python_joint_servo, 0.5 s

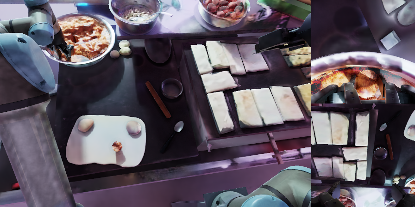R joints -70 -54 -113 -77 81 17, 376 -362 713, 45 1 -89, -2 100 0, 88. L joints -82 -142 -70 -59 89 35, 779 283 267, 0 0 -100, 44 90 0, 42. Camera 89 2 1056, 43 -14 -89, -15 -99 8
right.servo_j([-1.227, -0.941, -1.973, -1.351, 1.417, 0.297])
right.gripper.move(0.088)
left.servo_j([-1.425, -2.473, -1.225, -1.022, 1.562, 0.609])
left.gripper.move(0.042)

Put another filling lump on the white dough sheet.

left.servo_j([-1.424, -2.446, -1.216, -1.059, 1.562, 0.610])
